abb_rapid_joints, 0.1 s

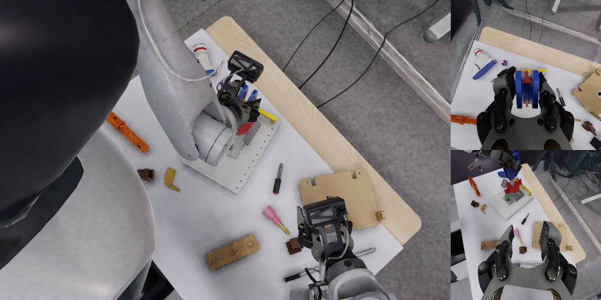R joints -92 -23 71 -105 -49 -38 6, 354 -213 235, 36 77 -52, 90 -43 0, 54. L joints 1 -89 42 -90 -111 40 71, 428 65 174, 68 22 -70, 32 -95 1, 40. Camera 142 -192 1115, 17 20 -96, 76 -65 0
T_ROB_R: MoveAbsJ [-91.8,-22.8,71.0,-104.8,-49.5,-38.3,6.1], vmax, fine, tool0;
T_ROB_R: g_MoveTo 54.2;
T_ROB_L: MoveAbsJ [1.2,-88.5,41.8,-90.4,-111.0,40.5,70.5], vmax, fine, tool0;
T_ROB_L: g_MoveTo 39.7;

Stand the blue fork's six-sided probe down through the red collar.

T_ROB_R: g_MoveTo 54.3;
T_ROB_L: MoveAbsJ [1.9,-88.9,42.2,-89.6,-110.6,40.2,70.1], vmax, fine, tool0;
T_ROB_L: g_MoveTo 33.9;
